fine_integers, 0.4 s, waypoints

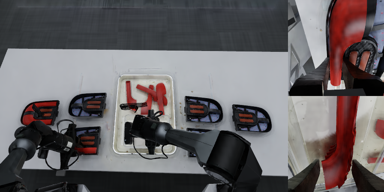R 223 -34 52, 19 -22 -96, 98 1 19, 55. L 154 251 67, -5 -36 -93, 100 -3 -4, 20. Camera 1 -2 856, 43 1 -90, 0 -100 -2
22298,-3366,5234,20245,19984,-295,5452,15433,25084,6653,20572,20113,-4278,2033

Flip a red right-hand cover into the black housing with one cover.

22311,-3383,5211,20245,19984,-295,2978,15447,25080,6682,20582,20078,-4274,3189
